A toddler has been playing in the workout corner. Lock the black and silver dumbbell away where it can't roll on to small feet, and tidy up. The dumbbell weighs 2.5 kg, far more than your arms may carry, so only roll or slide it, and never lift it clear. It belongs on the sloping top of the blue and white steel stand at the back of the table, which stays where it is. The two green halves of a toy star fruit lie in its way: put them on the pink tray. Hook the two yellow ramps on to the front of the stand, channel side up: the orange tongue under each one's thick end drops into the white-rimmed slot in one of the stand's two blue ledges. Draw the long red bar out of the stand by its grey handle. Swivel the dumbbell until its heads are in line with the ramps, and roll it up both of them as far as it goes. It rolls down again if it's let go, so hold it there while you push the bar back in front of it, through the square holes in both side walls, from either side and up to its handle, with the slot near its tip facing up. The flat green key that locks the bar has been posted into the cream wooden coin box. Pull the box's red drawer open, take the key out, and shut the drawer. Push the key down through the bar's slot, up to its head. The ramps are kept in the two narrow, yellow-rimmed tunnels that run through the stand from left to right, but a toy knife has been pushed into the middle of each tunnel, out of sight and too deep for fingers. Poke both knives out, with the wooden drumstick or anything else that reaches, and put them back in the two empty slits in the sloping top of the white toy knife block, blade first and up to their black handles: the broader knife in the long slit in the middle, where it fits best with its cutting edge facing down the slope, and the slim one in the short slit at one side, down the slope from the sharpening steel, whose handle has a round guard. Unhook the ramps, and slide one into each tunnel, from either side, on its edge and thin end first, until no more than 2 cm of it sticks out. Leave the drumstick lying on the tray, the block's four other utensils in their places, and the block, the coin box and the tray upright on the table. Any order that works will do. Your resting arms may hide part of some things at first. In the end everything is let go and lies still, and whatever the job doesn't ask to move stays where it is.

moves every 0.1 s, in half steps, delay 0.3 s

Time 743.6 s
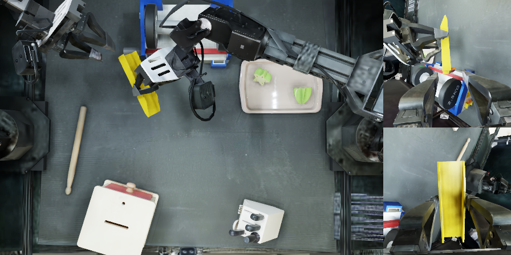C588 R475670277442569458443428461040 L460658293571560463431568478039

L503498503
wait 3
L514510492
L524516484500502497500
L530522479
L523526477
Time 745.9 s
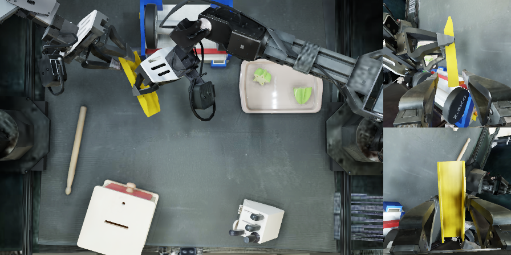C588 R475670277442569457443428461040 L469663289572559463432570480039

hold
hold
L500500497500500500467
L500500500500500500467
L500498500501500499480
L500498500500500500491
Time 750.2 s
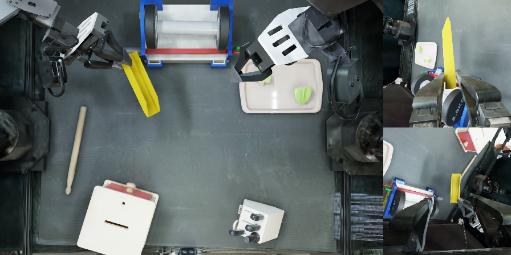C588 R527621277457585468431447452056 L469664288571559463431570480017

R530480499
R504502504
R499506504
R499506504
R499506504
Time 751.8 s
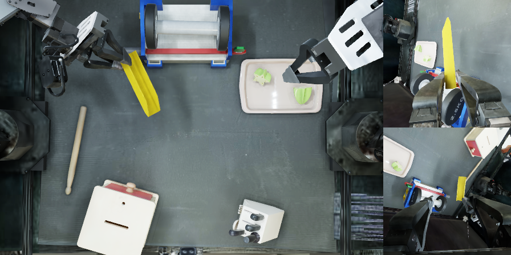C588 R539611276462588473428453449056 L468664290572560465431567473017

L448518538482462518490
L449518537482462518490
L449518537482464518490
L449518537482464518490
L449518537483464517490
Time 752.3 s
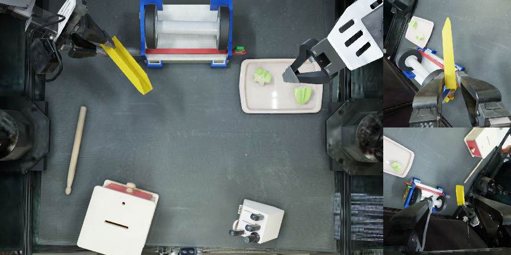C588 R540611276462588472428453449056 L458665299573565477435553445017

L448520538483462517490
L448518538482462516490
L449520537480464517490
L450522538482464518490
L455526537483464517490
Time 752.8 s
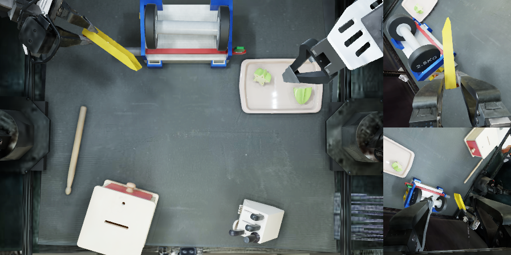C588 R540611276462588472428453449056 L448668307569571488449537422017

L459530538483464517490
L463542537483464517490
L469550537483464517490
L475564534484464518490
L482580527483466517490
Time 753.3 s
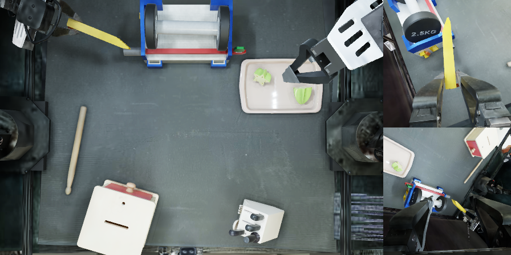C588 R540611276462588472428453449056 L439673314562578495470518406017

L486566514487478513490
L490564507489482511490
L496560504490484510490
L497564500490486510490
L500554497492488508490
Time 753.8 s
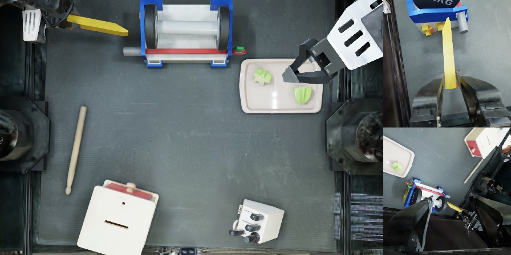C588 R540611276462588472428453449056 L436684320555584501491507401017

L497544494493492507490
L503534494496496504490
L506528492
L510524490497500503490
L510522490
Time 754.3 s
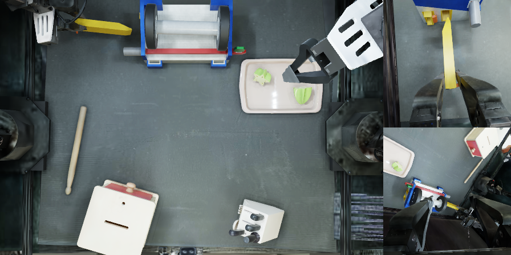C588 R540611276462588473427453449056 L436693322551586502501502400017

L510522490496500504490
L510522493
L507520493
L504512496
L503506497
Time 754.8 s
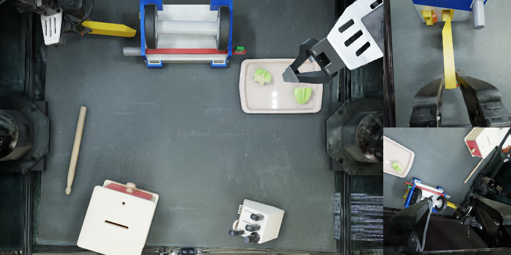C588 R540611276462588473427453449056 L439696321550586501502500400017

L500506497
L499506496
L499506496
L500504497
L499506496
L499504496
L497506497
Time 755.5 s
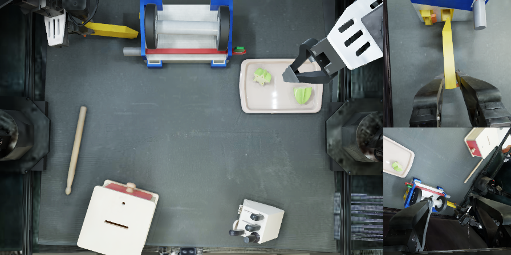C588 R540611276462588473427453449056 L440697321550587501502500400017

L497502497
L499504496
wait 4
L507500499
L511500500
L516500501
L517498503501498499490
L520498506
L521496507
L517496508503498486490
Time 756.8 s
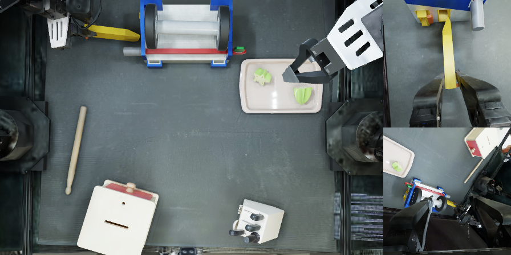C588 R540611276462588472428453449056 L441699320549587500501500400017

L513498510503498475490
L504506507501496473490
L499512507499494476490
L499512507497494477490
L500506506497494483490
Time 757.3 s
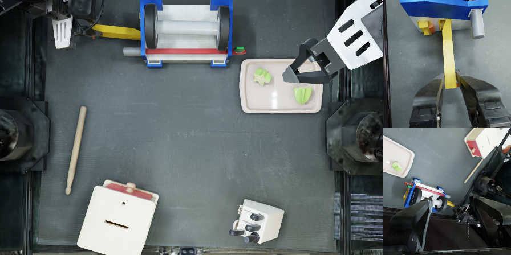C588 R540611276462588472428453449056 L444699320558582501499502400017

L500506506496494482490
L501508504497494480490
L499512504497494477490
L499506504497494483490
L506502503496494487490
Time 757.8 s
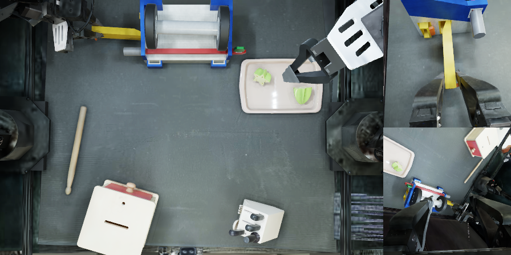C588 R540611276462588472428453449056 L445702320568573501499502400017

L510498504499496490490
L511498503499496493490
L514498500497498494490
L516500499
L516498499
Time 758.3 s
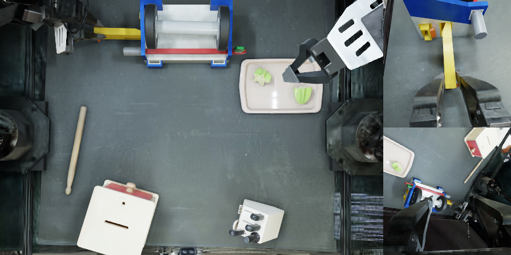C588 R540611276462588472428453449056 L446704320574568502501501400017

L511496500
L507496501
L506496503
L504496501
L504496501
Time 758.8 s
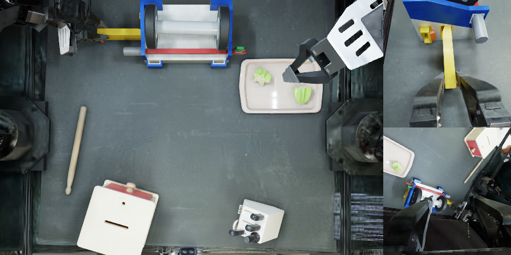C588 R540611276462588472428453449056 L447705320574567502502500400017

L506494500
L504496501
hold
L504496501
L503496500
hold
L503498503
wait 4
L517502500501498501490
L535502499501500504490
L552502499
L554504500
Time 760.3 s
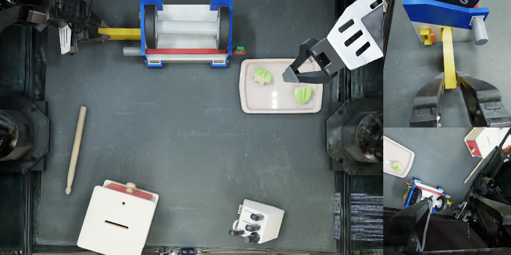C588 R540611276462588472428453449056 L449704320575566502502500400017

L547506499
L538506499
L530504499
L524504499
L518504499
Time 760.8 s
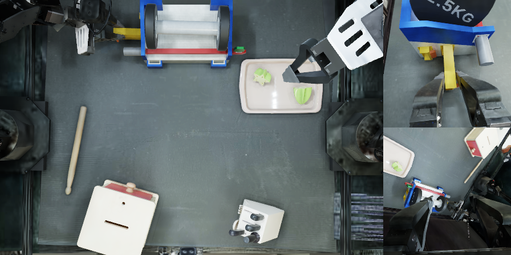C588 R540611276462588472428453449056 L460704320574567502501501400017

L517506500
L514506500
L516504501
L513504501
L507504501
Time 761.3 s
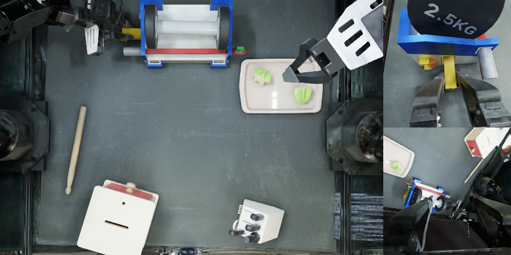C588 R540611276462588472428453449056 L464704320574567502501501400017

hold
hold
hold
L499504499
L497504500
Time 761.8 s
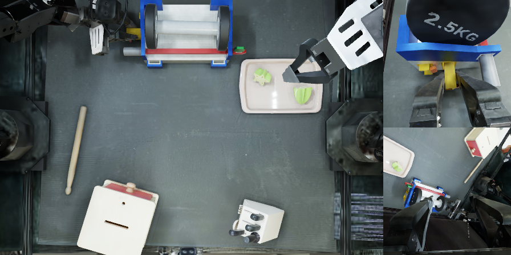C588 R540611276462588472428453449056 L467704320574567502501501400017

L497504500
L496502501
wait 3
L497502500499498501514
L497502500499498501511
L500500500500500500507
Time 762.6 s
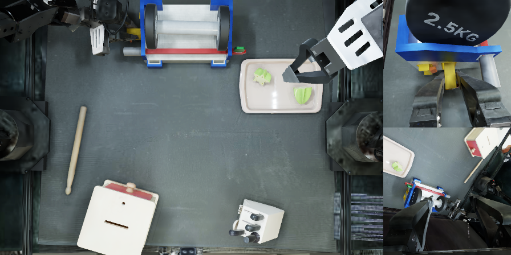C588 R540611276462588472428453449056 L467705320574567502501501400017

hold
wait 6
L496484499
L490470499
L476466496
L462472496501500501500
